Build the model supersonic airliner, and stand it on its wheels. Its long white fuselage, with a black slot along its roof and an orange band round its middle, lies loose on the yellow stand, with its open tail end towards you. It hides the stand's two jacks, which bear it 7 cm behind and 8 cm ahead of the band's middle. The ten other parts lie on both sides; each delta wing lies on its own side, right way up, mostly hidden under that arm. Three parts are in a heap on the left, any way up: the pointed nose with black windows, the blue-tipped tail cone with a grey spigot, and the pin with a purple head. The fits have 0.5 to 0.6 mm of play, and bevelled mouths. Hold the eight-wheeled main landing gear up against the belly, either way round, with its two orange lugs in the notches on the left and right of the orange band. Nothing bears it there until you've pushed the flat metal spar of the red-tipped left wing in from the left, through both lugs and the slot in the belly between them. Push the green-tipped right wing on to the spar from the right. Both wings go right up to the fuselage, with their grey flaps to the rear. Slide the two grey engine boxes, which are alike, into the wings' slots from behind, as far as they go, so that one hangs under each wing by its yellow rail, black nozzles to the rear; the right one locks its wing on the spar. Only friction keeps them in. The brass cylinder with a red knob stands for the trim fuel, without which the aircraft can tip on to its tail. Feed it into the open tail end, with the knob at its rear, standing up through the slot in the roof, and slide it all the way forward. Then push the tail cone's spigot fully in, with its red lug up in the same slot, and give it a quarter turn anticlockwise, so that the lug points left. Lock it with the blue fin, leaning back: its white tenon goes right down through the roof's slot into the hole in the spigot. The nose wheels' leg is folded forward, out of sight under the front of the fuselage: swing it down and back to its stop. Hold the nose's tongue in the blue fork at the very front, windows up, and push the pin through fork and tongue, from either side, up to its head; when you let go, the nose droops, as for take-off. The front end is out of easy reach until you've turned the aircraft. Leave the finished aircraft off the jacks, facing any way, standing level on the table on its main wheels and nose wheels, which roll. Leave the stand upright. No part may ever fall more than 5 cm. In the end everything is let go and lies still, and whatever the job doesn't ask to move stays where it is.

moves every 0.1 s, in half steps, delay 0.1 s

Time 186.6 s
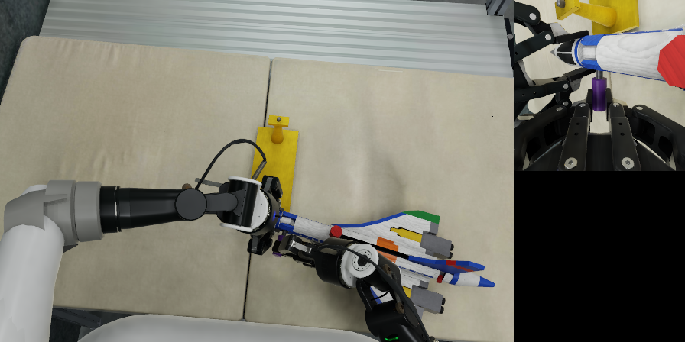C567 R510721303436569533567572480017e568693224 L510721316529594521478528407037e431656294

R507496511 L500502494
R507496511 L500502494
R507496511 L500502494
R507496511 L500502494
R507496511 L500502494
R507496511 L500502494
R507496509502504498514 L500502494
R507496507502504498507 L500502494
R505496508 L500502496
R504500502 L498502502
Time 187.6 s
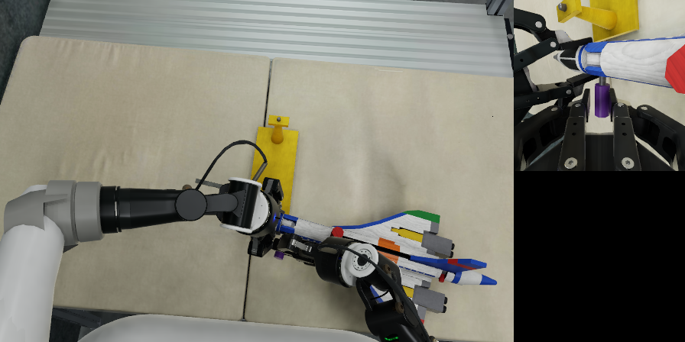C567 R511721304437569534567571481024e568693224 L510721315529594519477527406037e431656294

R504500502
R504500502
R504500504
R504500504
R504500502
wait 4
R500502498
R500502494
R499500490
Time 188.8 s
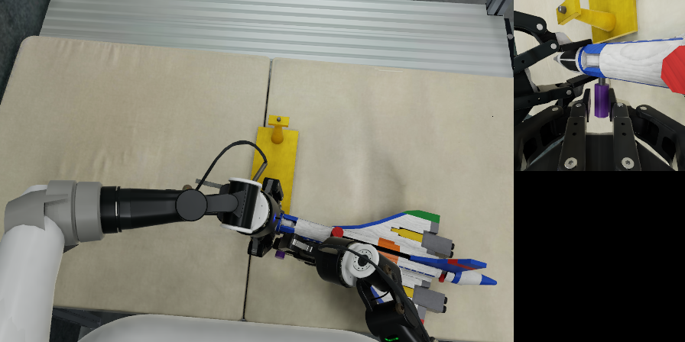C567 R511720304437569535567571480023e568693224 L510721315529594520477527406037e431656294

R499502490
R499502490
R499502490
R500502494500498500477
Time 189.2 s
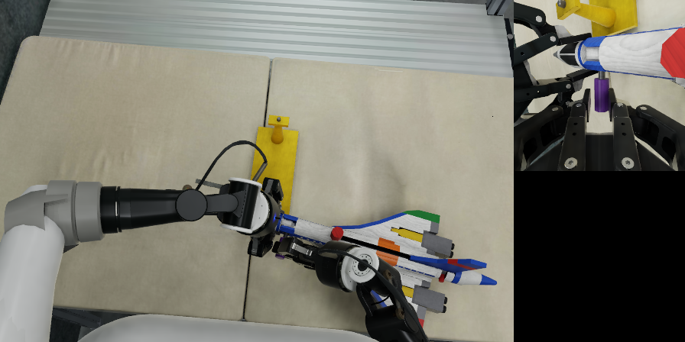C567 R511720302437569535567571480023e568693223 L510721315529594520477527406037e431656294

R500502498500498500477
R500500498500498500483
R500500498500500500483
R500500498500500500484
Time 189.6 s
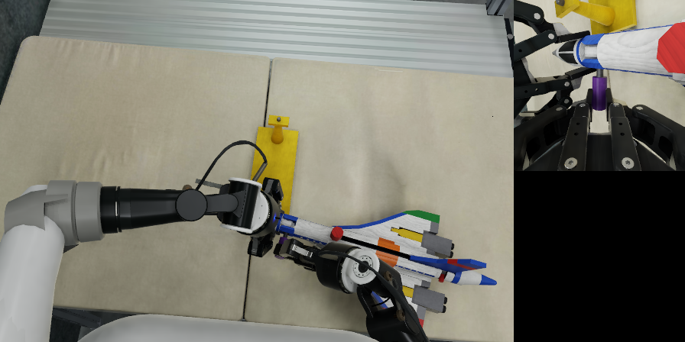C567 R511721302437569535567571480017e568693222 L510721315529594520477527406037e431656294

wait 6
R500500504
R503500508
R503500510
R505500512
R505500512 L500500498
R505500510
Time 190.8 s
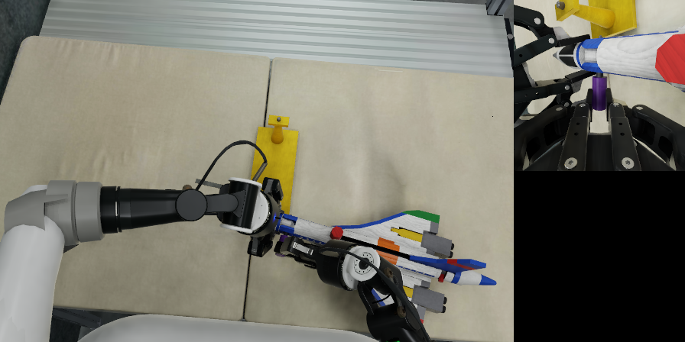C567 R511721303437569535567571480017e568693223 L510721315529594520477527406037e431656294

R505498510 L500502496
R505498510502502500490 L500502496
R505498508
R505498508 L498502496
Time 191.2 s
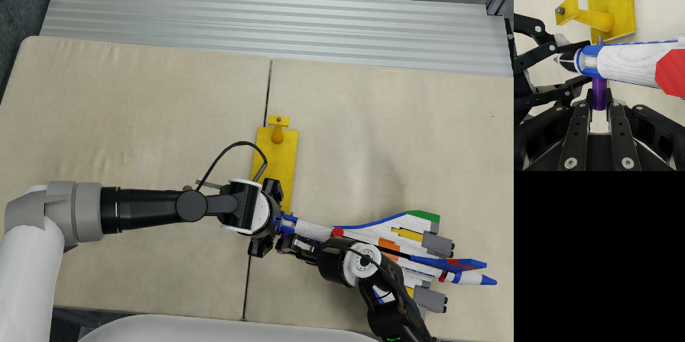C567 R512721304437569535568571480017e568692224 L510721315529594520477527406037e431657294

R505498508 L498502496
R505498508
R505498508
R505498508
R505498508
R505498508
R505498508
R505498508
R504498506502502500514 L500500500
R502498504502502500506
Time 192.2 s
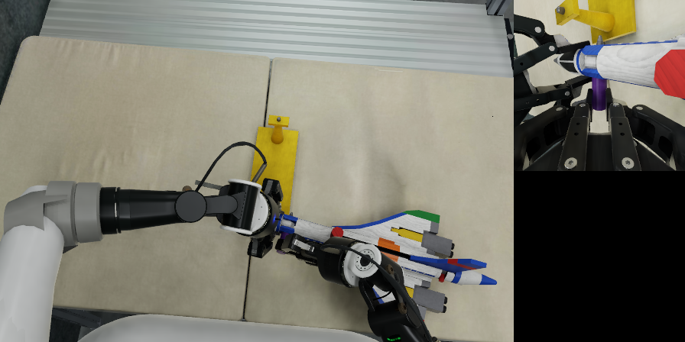C567 R512721304437569535567571481017e568692224 L510721314529594520477527407036e431657294

R506496502 L500500502
R504492494 L500498506
R509488491498498500500 L500498506502498500514
R513486489 L502496506502498500509
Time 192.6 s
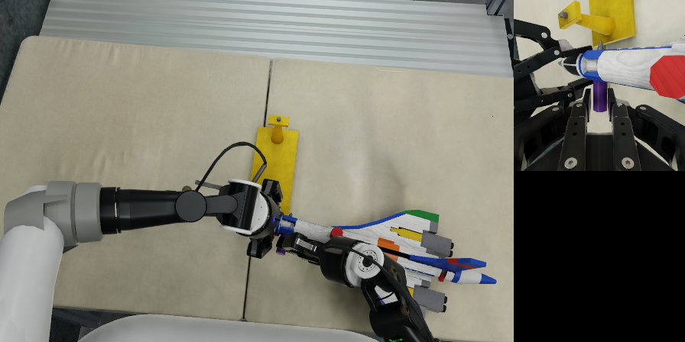C567 R513719304437569536567571481022e569692224 L510721314529594520477527406038e431657294

R517480489 L502496504500500500505
R519476486 L502496504
R523470486 L500486504
R525464484 L496478498
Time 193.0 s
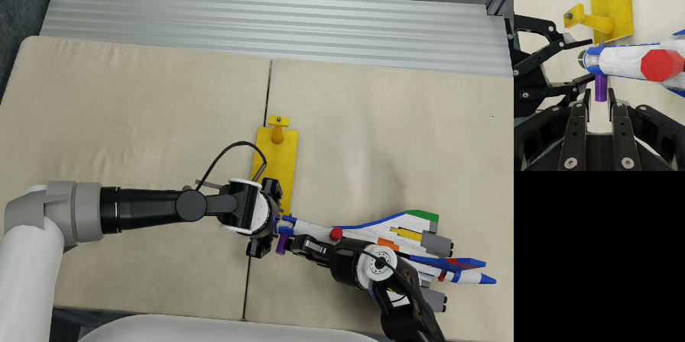C567 R516714302437569535567571481022e572691223 L510721314528594520477526406046e431656294

R525464486e509496493 L486468497
R523468486e505498494 L478460498e475454518
R517472489 L466452501e466438521
R515476491 L456448508
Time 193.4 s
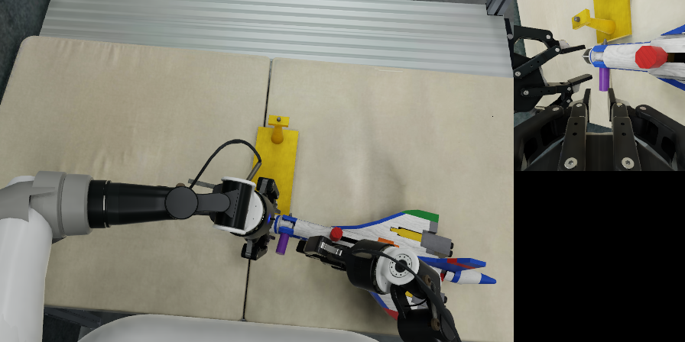C567 R521707299437569535567571481022e575690222 L507715312529594519477526406046e428651295

R509486493 L469466509
R502496498 L474474504
L474472500e477450510
L474472504e479440510
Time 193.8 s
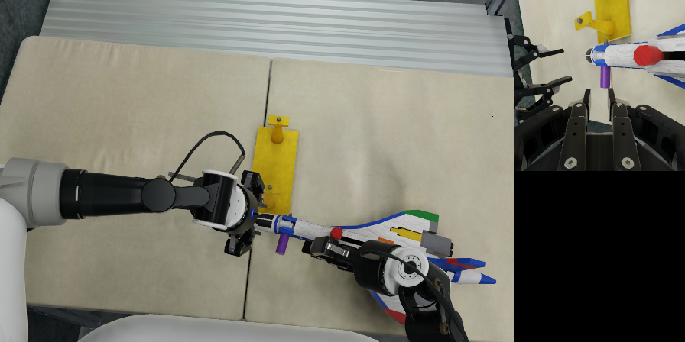C567 R523705298437569536568571481022e577690221 L501708312529594519477526406046e421644297

L477472510
L484482505
Re488506499 L486488503
Re488506499 L488488501e494466504
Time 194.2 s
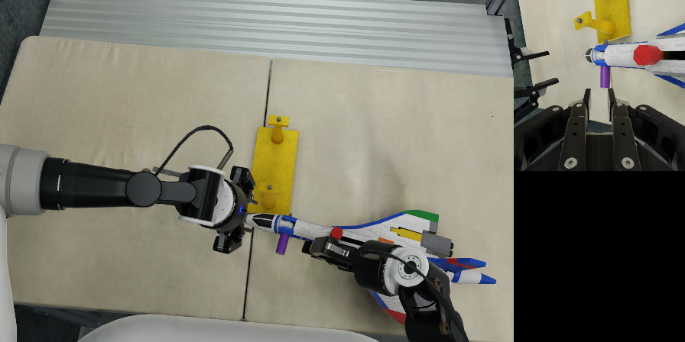C567 R523705298437569535568571481022e576690221 L497704312529594520477527406046e418637298

L488488503e494462504
L489484507
L488486503
L490490501
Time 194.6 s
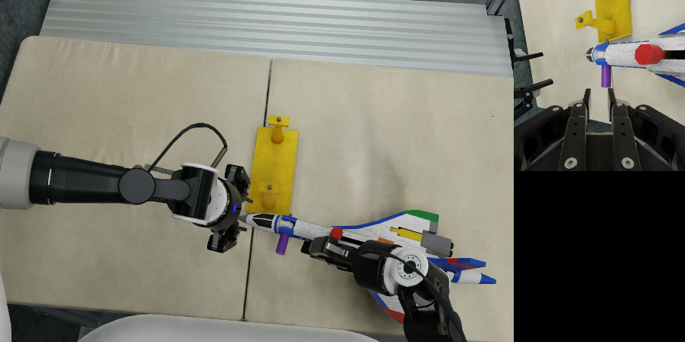C567 R523705298437569535567571481022e575690221 L495702312529594520477527406046e417632298

L494494502
L498496502e500486502
L498496502e500486502
L500496504
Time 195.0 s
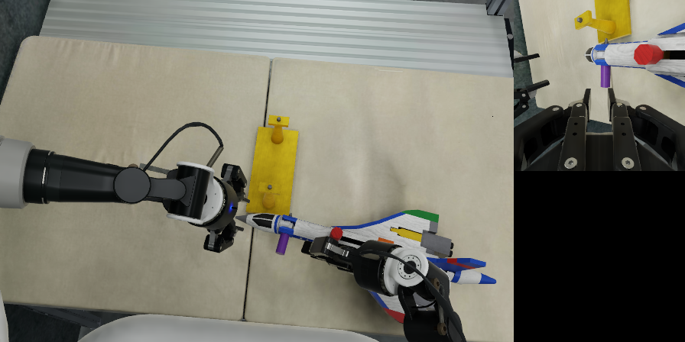C567 R523705298437569535567571481022e575690221 L494701312528594520477527406046e416631298

hold
hold
hold
hold
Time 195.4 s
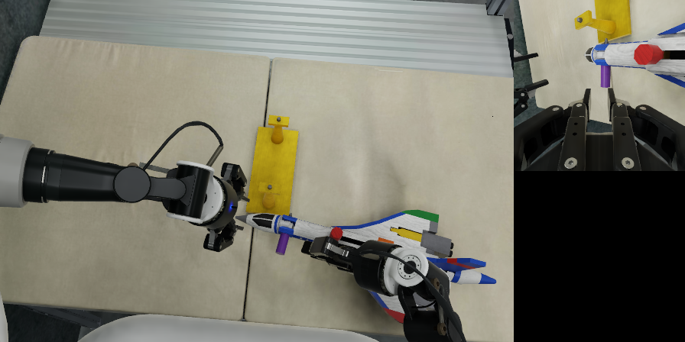C567 R523705298437569535567571481022e575690221 L494701312528594520477527406046e416630298

hold
hold
hold
hold
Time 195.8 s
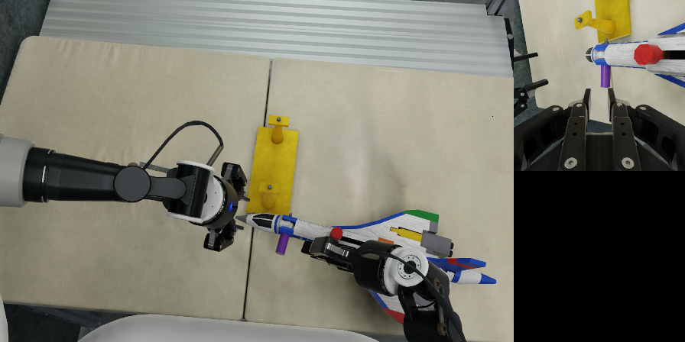C567 R523705298437569535567571481022e575690221 L494701312528594520477527406046e416630298

hold
hold
hold
hold
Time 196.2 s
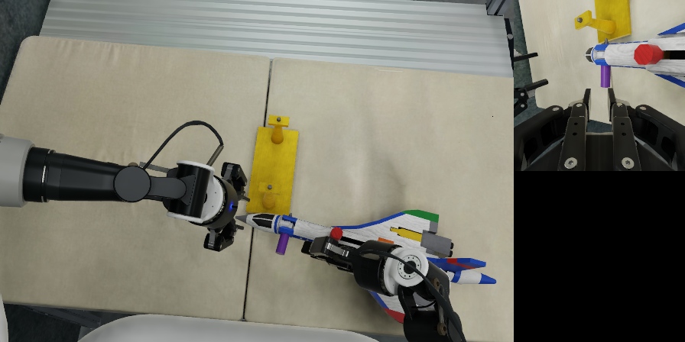C567 R523705298437569535567571481022e575690221 L494701312529594520477527406046e416630298

done
